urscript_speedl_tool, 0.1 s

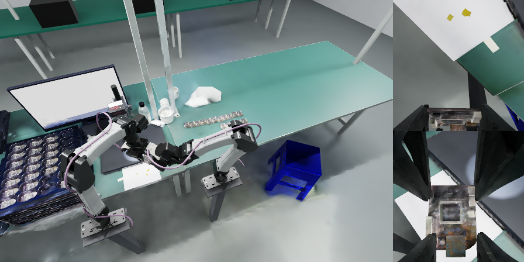R -221 845 489, -76 59 27, 34 0 94, 29. L -266 836 501, 16 99 -7, 34 2 94, 36. Camera 1021, 0 78 62, 100 0 0

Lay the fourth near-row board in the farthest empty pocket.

speedl(in_tool([-0.005, 0.009, -0.024, 0.00, 0.00, 0.00]), a=5) # right
rq_move(168) # right
speedl(in_tool([0.036, -0.064, -0.004, 0.02, 0.01, -0.02]), a=5) # left
rq_move(168) # left
